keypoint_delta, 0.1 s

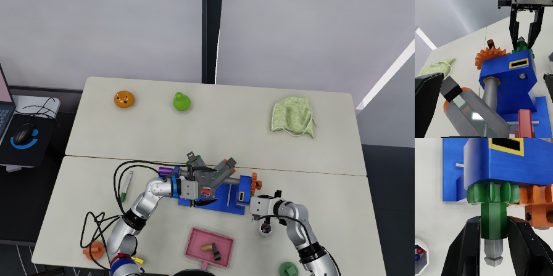R 168 961 276, -44 78 44, 16 -42 89, 20. L 22 871 300, 96 24 14, 1 47 -88, 81. Camera 1109, 0 88 47, 100 0 0

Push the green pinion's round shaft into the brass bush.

R498499500501492517494508482 L500500500500502496500498504
